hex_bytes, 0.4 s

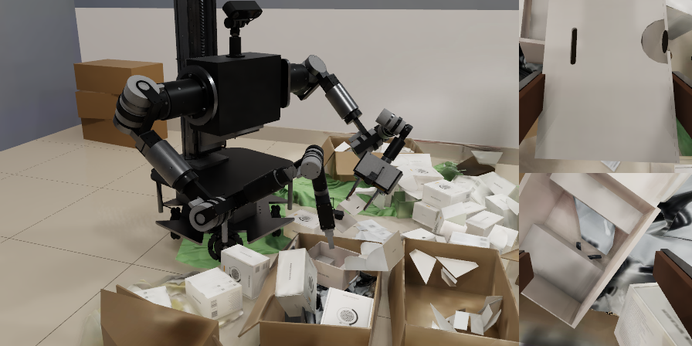R 223 701 1322, 22 97 7, -4 8 -100, 66. L 335 643 1477, -57 77 -29, -74 -33 58, 63. Base. Camera 947, 0 34 94, 100 0 0

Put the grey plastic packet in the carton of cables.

8D77718C267D712BC01A377080F7A68037FC7F2396800800806
